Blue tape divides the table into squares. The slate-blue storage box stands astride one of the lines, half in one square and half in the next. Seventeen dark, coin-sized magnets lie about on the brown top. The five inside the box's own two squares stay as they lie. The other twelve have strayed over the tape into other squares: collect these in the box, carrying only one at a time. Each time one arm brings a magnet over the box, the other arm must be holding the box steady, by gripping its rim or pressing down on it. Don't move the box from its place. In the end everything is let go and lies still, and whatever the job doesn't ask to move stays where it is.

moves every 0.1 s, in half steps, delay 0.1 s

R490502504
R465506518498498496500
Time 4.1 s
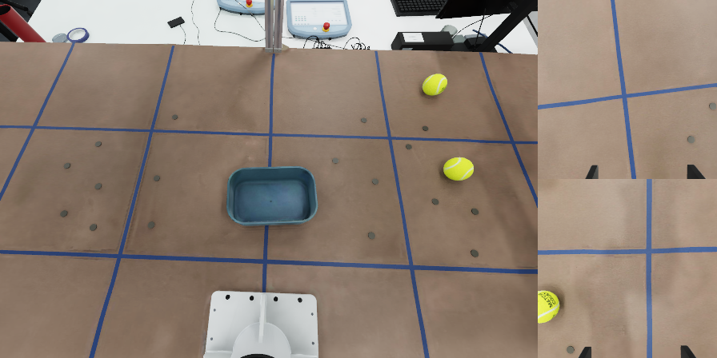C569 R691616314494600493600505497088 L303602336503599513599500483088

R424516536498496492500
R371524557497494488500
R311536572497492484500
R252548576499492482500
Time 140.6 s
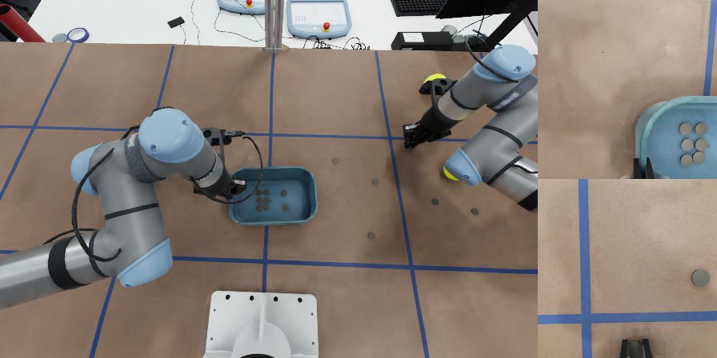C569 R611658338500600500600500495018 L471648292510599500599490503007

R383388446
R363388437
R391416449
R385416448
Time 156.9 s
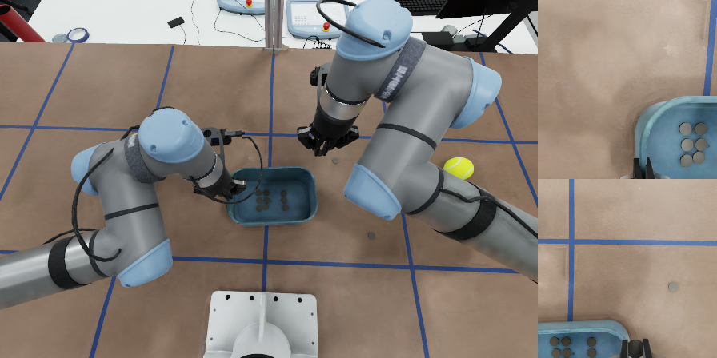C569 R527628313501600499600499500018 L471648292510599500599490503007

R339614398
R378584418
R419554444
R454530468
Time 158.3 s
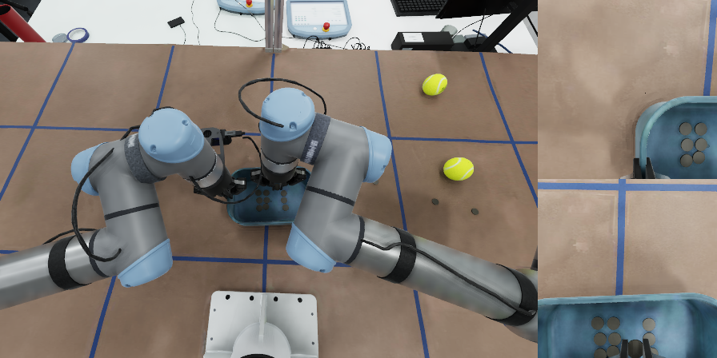C569 R504645299501600499600499501018 L471648292510599500599490503007

hold
hold
R502512498
R500526498
R498536498
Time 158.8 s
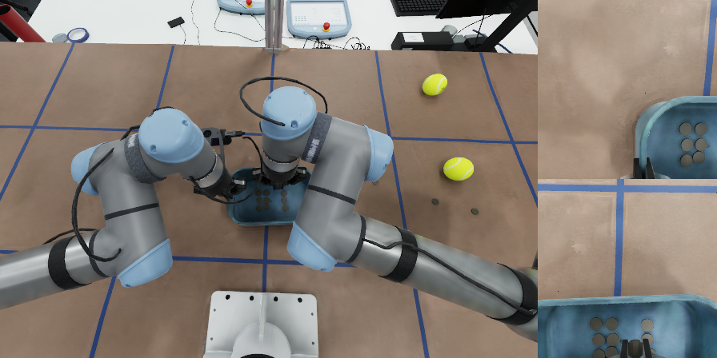C569 R504645299501600499600499501018 L471648292510599500599490503007

R498548498
R498552498
R498554498
R500554498
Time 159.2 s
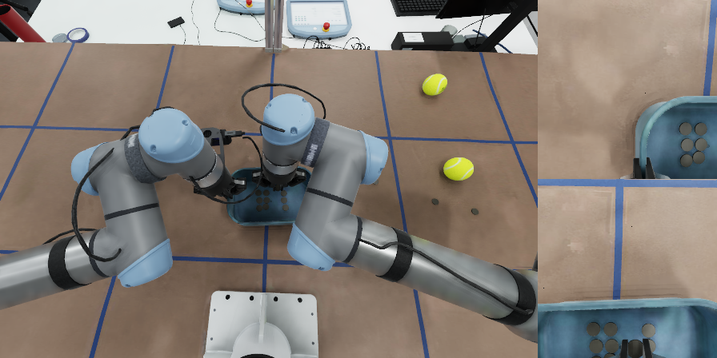C569 R504649299500600500600500501018 L471648292510599500599490503007

R500552496
R500546496
R498542496
R498530496500500502518
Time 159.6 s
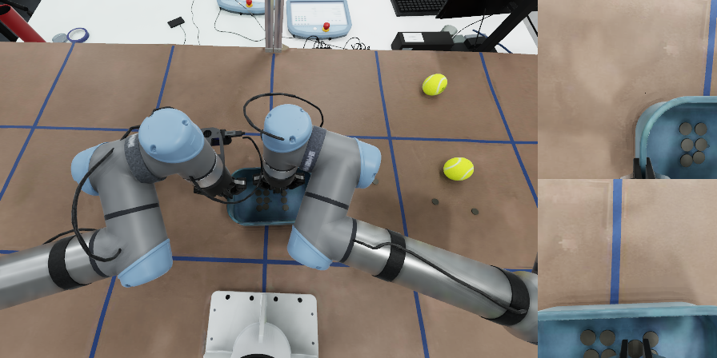C569 R504655299500600500600500501018 L471648292510599500599490503007

R498518496500500502518
R510478496500500500518
R520442495500500500518
R556408493500500500511
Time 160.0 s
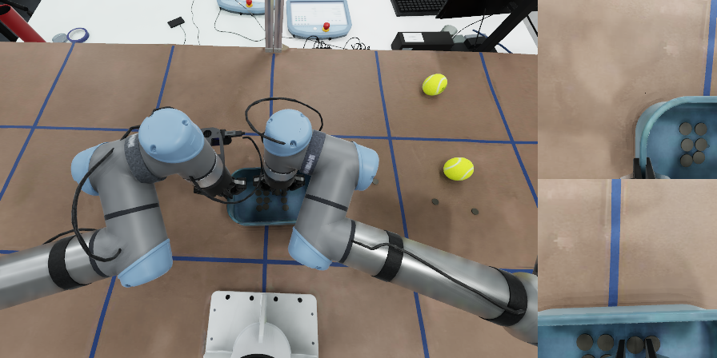C569 R505657299500600500600500501030 L471648292510599500599490503007

R588386494
R616374490
R634368489500502500500
R606398491
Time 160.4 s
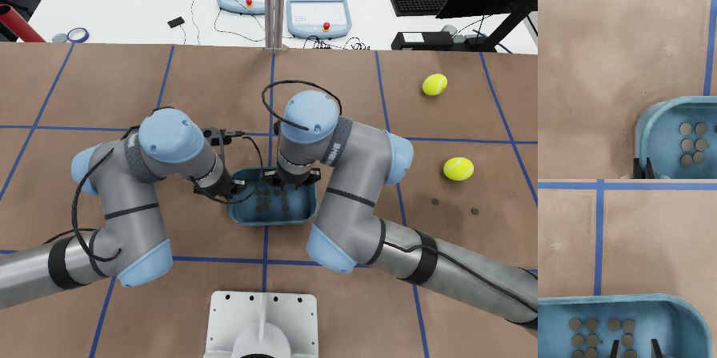C569 R514644298500600500600500500035 L471648292510599500599490503007

R610398489
R614396488500504500500
R606402491
R598410491
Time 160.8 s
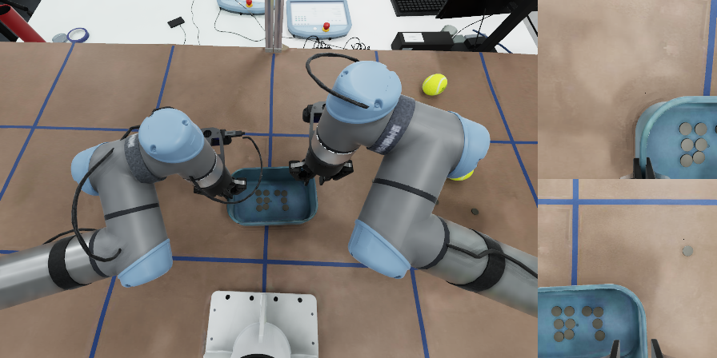C569 R528631297500600500600500499035 L471648292510599500599490503007

R570436493
R544460496
R524478497
R510490498
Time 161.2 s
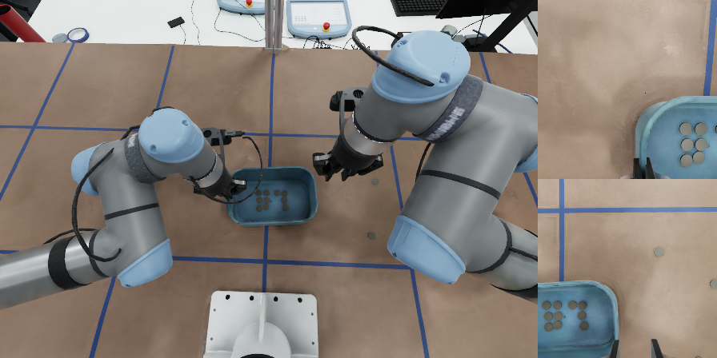C569 R537622296500600500600500498035 L471648292510599500599490503007

R504496500
hold
hold
hold
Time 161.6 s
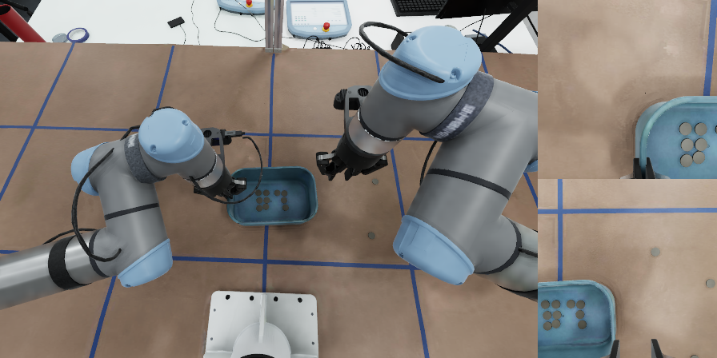C569 R538621296500600500600500498035 L471648292510599500599490503007

R510510501
R540532508
R587562518500502500500
R645596523
R703624524
R675602517
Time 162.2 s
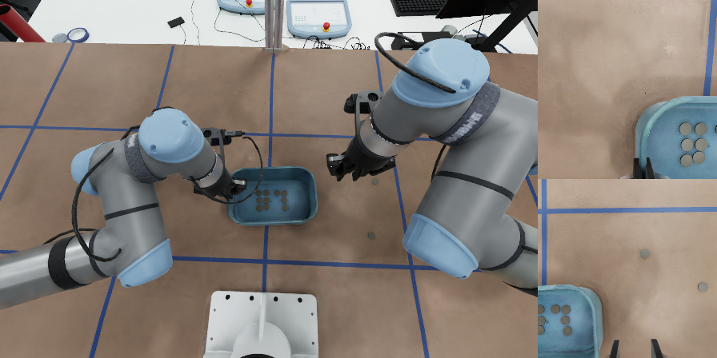C569 R547628298500600500600500498035 L471648292510599500599490503007

R715610507500504500500
R748610494
R704588490
R735586476
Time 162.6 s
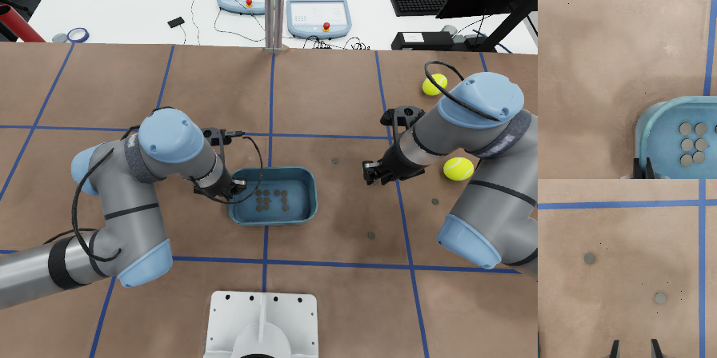C569 R572641299500600500600500497035 L471648292510599500599490503007

R748578460
R698558464
R704552454500502500500
R684540451
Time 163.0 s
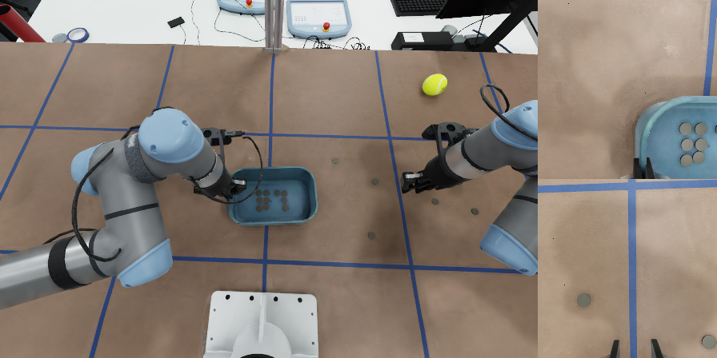C569 R599650296500600500600500496035 L471648292510599500599490503007

R652530454
R608520467
R567512479
R537508488
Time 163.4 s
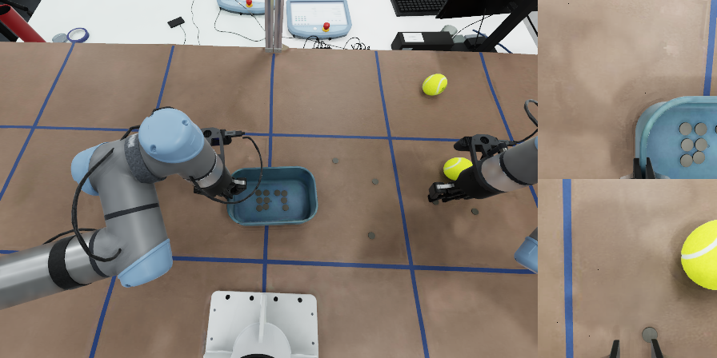C569 R618654291500600500600500496035 L471648292510599500599490503007

R518504493
R510504498
R504502498
hold
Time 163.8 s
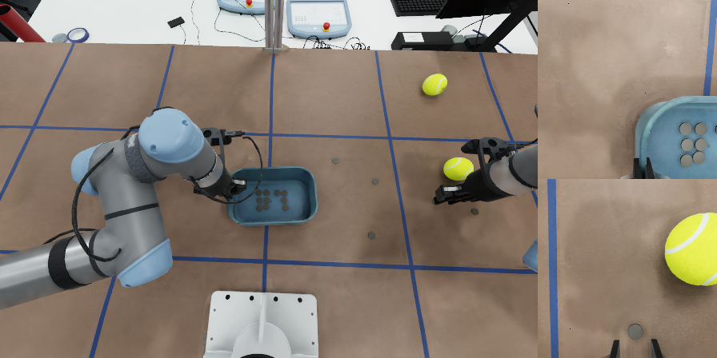C569 R621655290500600500600500495035 L471648292510599500599490503007

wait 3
R498512504
R498524506
R498534508
R496534508
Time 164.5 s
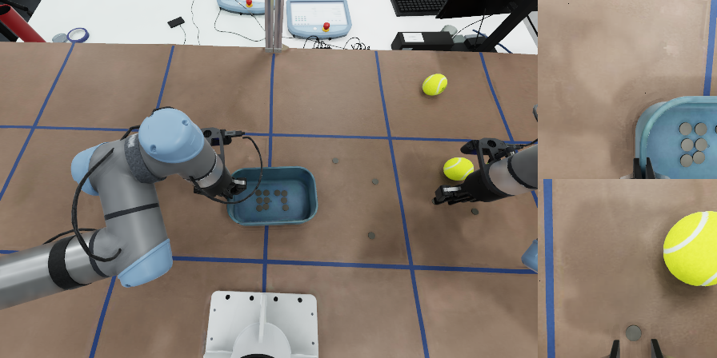C569 R622656290500600500600500495035 L471648292510599500599490503007

R498532506
R498528506
R498520504
R498512504
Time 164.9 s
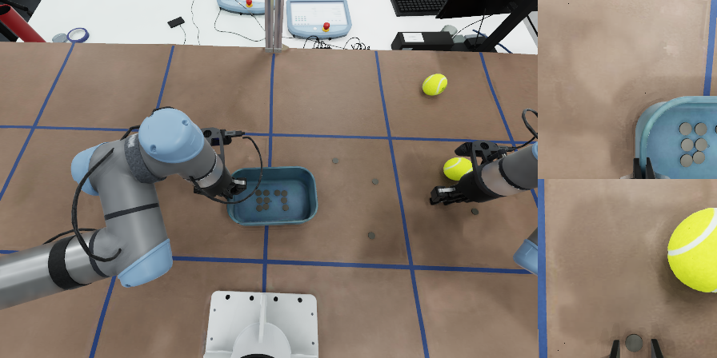C569 R622660291500600500600500495035 L471648292510599500599490503007

R498506504
R498502504
R498502504500500500465
R498500506500500500465
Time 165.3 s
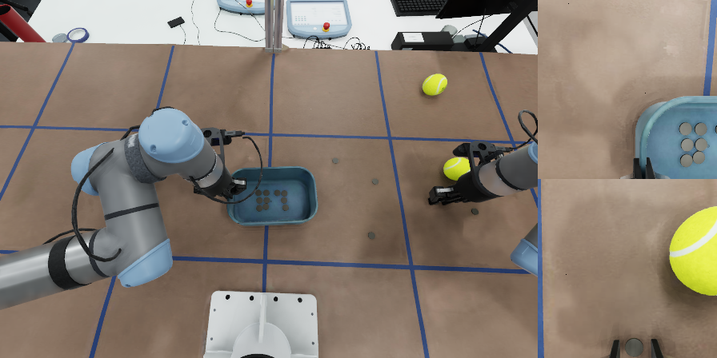C569 R622661291500600500600500495035 L471648292510599500599490503007

R498500506500500500465
R500500506
R490466502500502500478
R480434499500500500483
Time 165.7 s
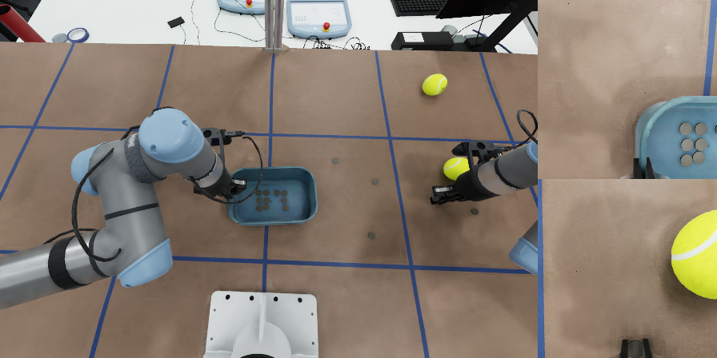C569 R621661292500600500600500495018 L471648292510599500599490503007

R438408497500500500483
R402394495500500500483
R369390493
R390414494
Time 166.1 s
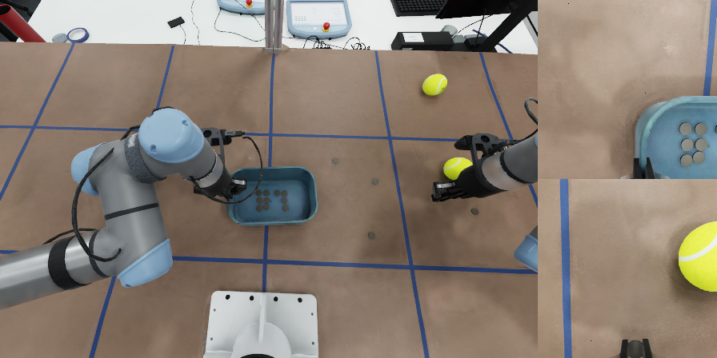C569 R615652292500600500600500495018 L471648292510599500599490503007

R377414492
R369412493500498500490
R355402493
R384422494
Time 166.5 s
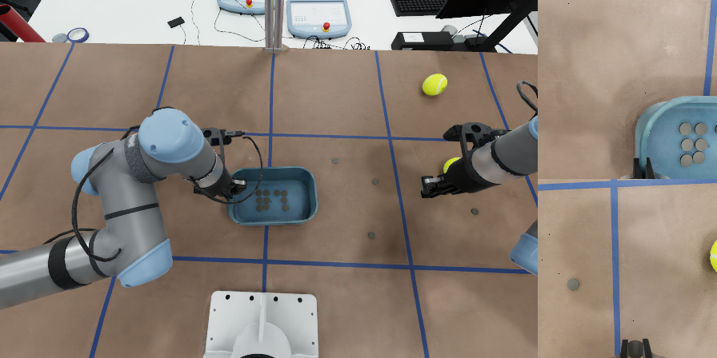C569 R601641291500600500600500495018 L471648292510599500599490503007

R375416492
R369414493
R355404491500498500490
R343396492
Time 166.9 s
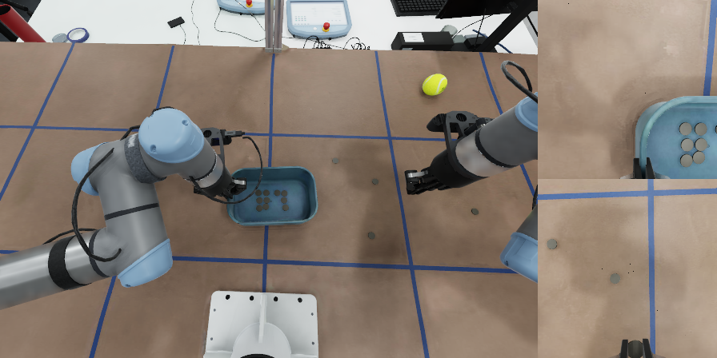C569 R585631291500600499600500496018 L471648292510599500599490503007

R377418492
R373414492
R369412493500498500490
R377418492
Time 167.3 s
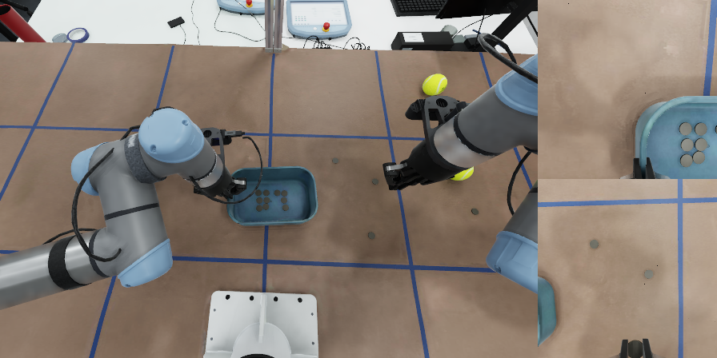C569 R569621290500600499600500496018 L471648292510599500599490503007

R388424494500496502490
R420446494
R450464495
R472480495
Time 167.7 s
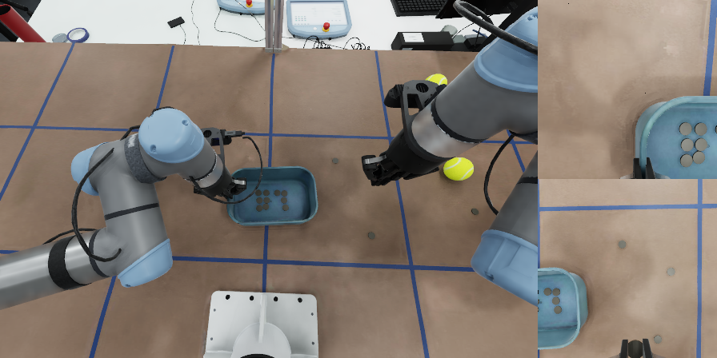C569 R555612290500600499600500498018 L471648292510599500599490503007

R486490497
R494494498
R496496498
hold
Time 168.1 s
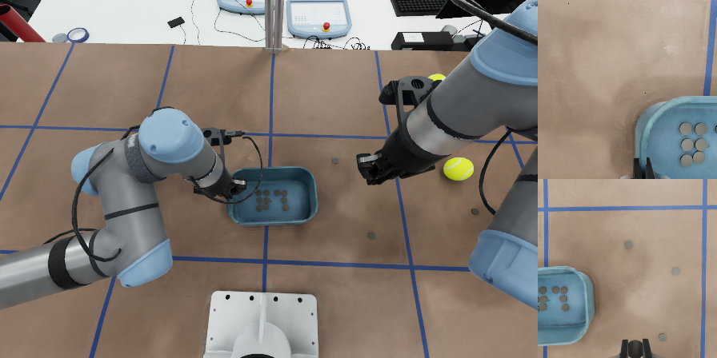C569 R553610290500600499600500498018 L471648292510599500599490503007

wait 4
R488514503
R455544512
R407590519500500498490
R351638523500498498490
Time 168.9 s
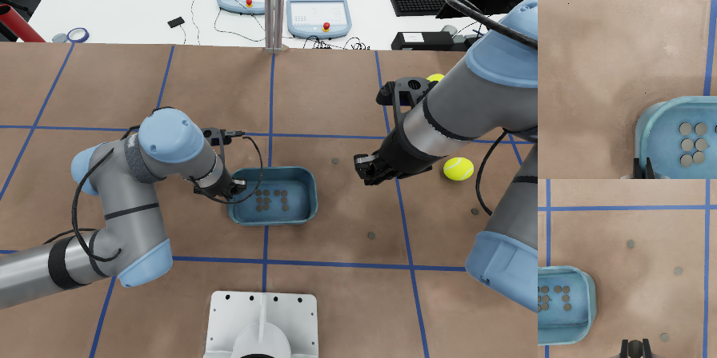C569 R551611290499600500600500498018 L471648292510599500599490503007

R305676516
R336646508
R317656493500496500490
R315654479
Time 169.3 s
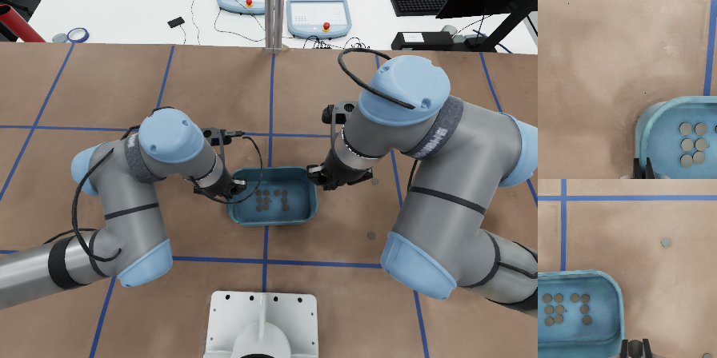C569 R531629292500600500600500499018 L471648292510599500599490503007

R318648469
R346624468
R393586475
R435552483
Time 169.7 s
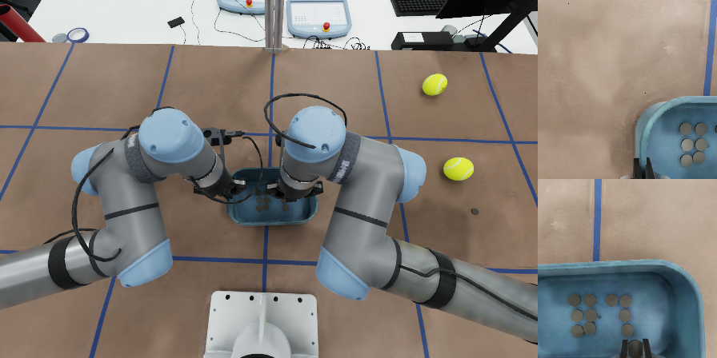C569 R511646289500600500600500500018 L471648292510599500599490503007

R465528490
R484514495
R494508498
R498504500
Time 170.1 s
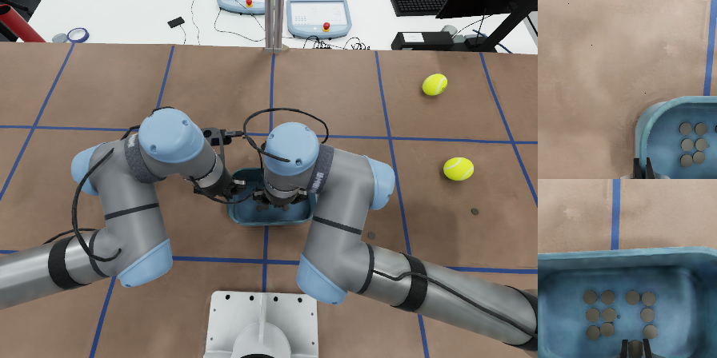C569 R505650288500600500600500501018 L471648292510599500599490503007

hold
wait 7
R502512500
R500524500
R500536500
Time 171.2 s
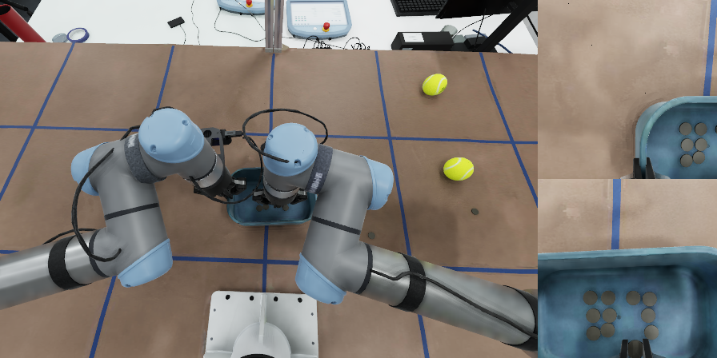C569 R505651288500600500600500500018 L471648292510599500599490503007

R500546500
R500544498
R500540496
R498528496500500500518
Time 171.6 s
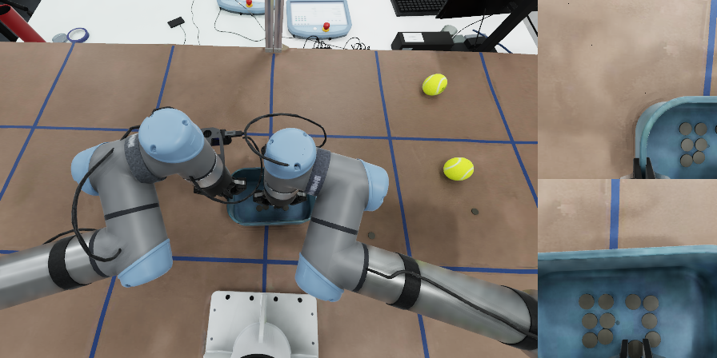C569 R505655288500600500600500501018 L471648292510599500599490503007

R498518496500500500518
R508480498500500500518
R520444497500500500518
R556410495500500500511
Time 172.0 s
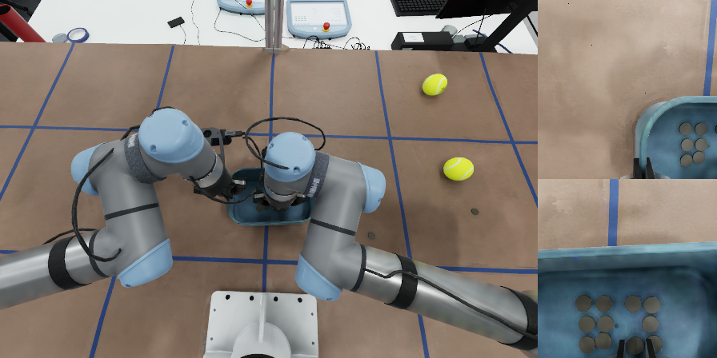C569 R505656288500600500600500501030 L471648292510599500599490503007

R588386496
R616374494
R634368493
R606398495
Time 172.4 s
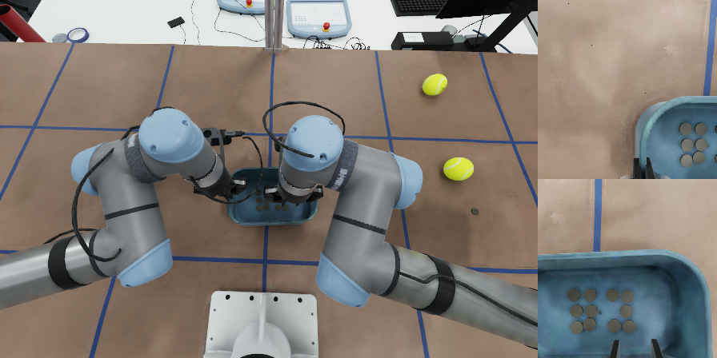C569 R514644288500600500600500501035 L471648292510599500599490503007

R612398494500502500500
R616396494
R628384494500504500500
R638374493
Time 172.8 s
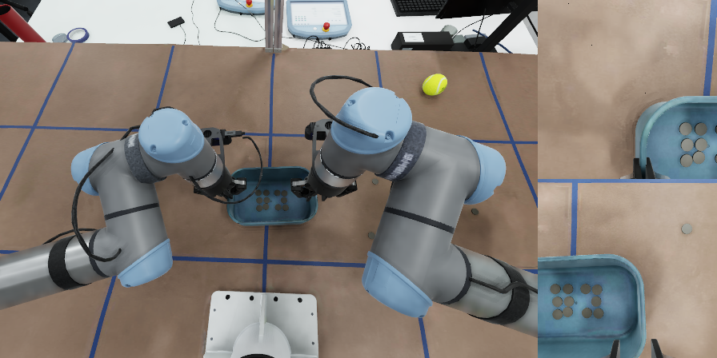C569 R528631287500600500600500500035 L471648292510599500599490503007

R608402495
R590418494
R574432494
R552454495
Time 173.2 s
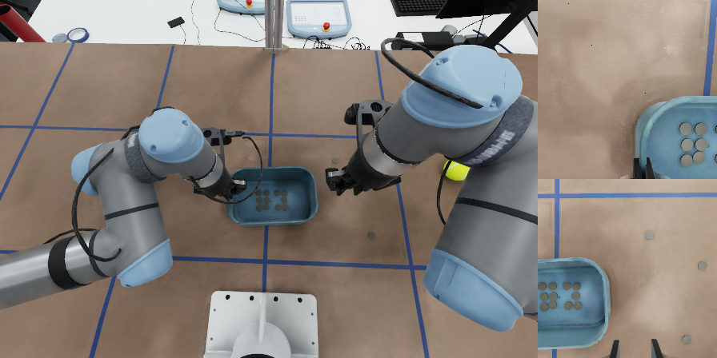C569 R542618286500600500600500499035 L471648292510599500599490503007

R534470498
R518484499
R508492500
R502496500
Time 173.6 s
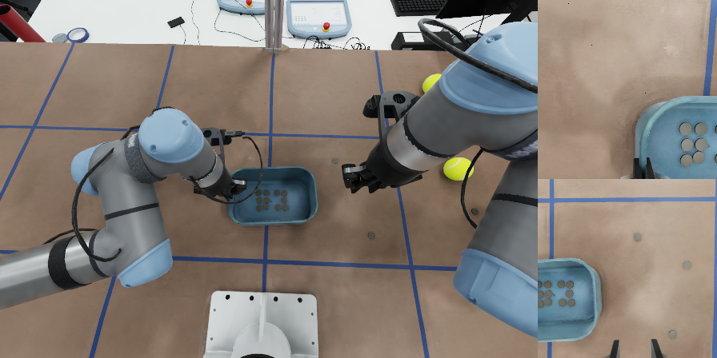C569 R548614286500600500600500499035 L471648292510599500599490503007

hold
hold
R506506504
R525526513500502500500
R557552527
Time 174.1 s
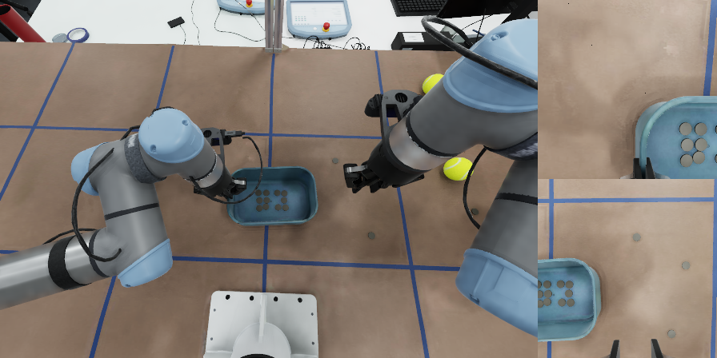C569 R548613286500600500600500499035 L471648292510599500599490503007

R600584541
R649614551
R699636552500502498500
R668610540
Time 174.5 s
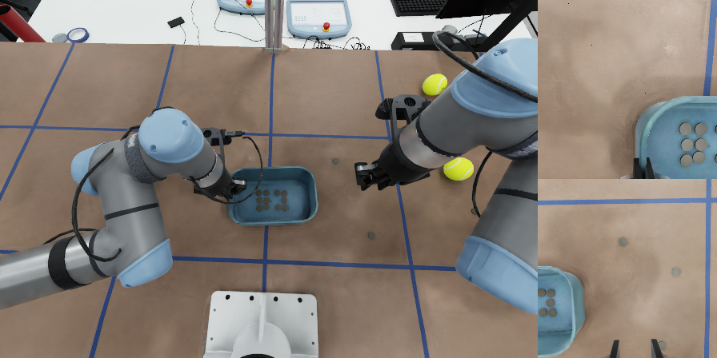C569 R558622290500600500600500498035 L471648292510599500599490503007

R704618532
R739620518
R697594510
R736598496500502500500
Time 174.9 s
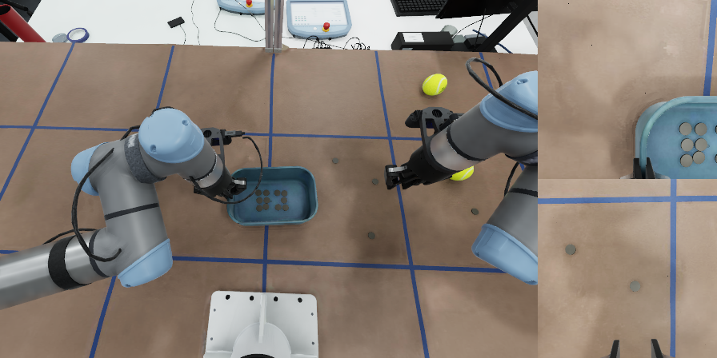C569 R582636295500600500600500497035 L471648292510599500599490503007

R761594477
R713572477
R734568458500504500500
R735558442
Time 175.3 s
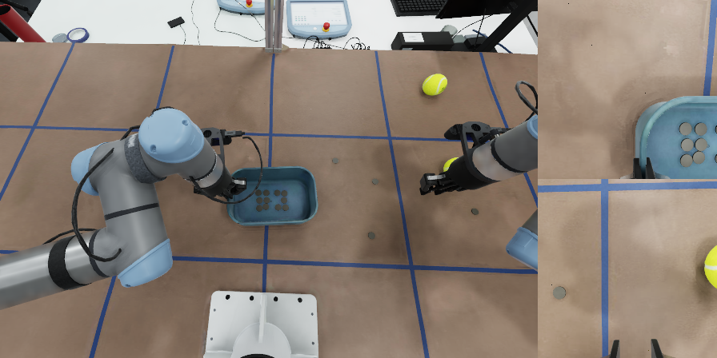C569 R610647294500600500600500497035 L471648292510599500599490503007

R737550430
R719540427
R671528435
R616518454
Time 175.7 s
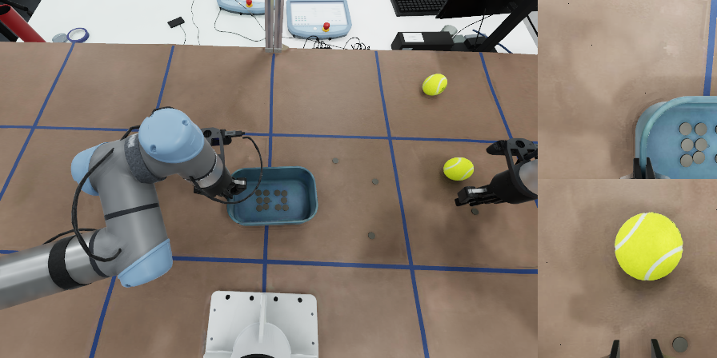C569 R637653287500600500600500496035 L471648292510599500599490503007

R569510471
R535506484
R518504491
R510504496
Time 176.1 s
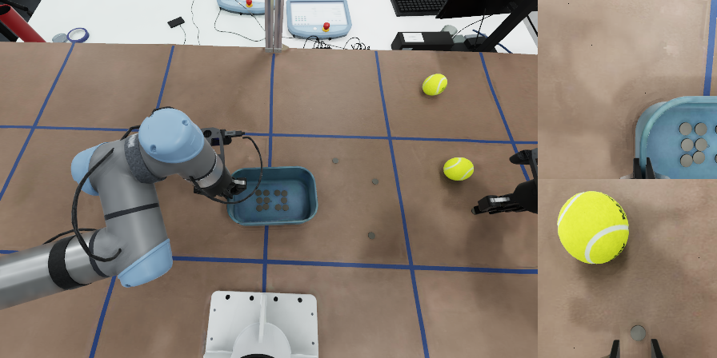C569 R647654283500600500600500495035 L471648292510599500599490503007

R506504498
R504504498
hold
hold
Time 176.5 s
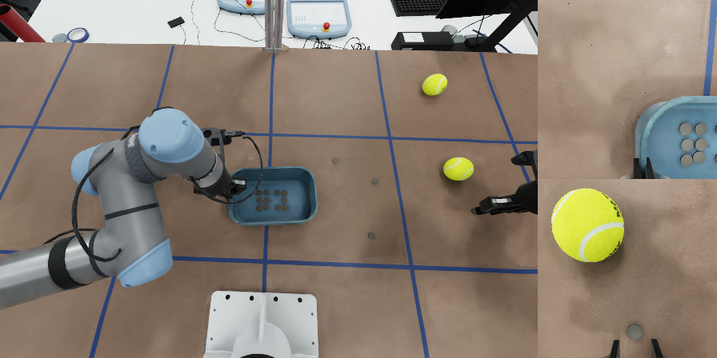C569 R648655282500600500600500495035 L471648292510599500599490503007

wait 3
R498510502
R498522506
R498534508
R497534510
R496530508
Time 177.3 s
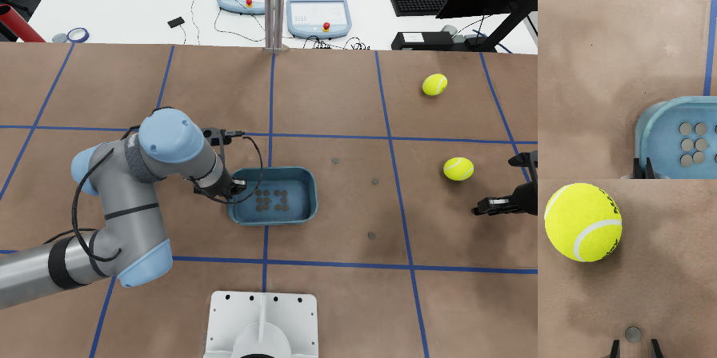C569 R649657282501600500600499495035 L471648292510599500599490503007

R496526508
R498518506
R498512506
R498506506
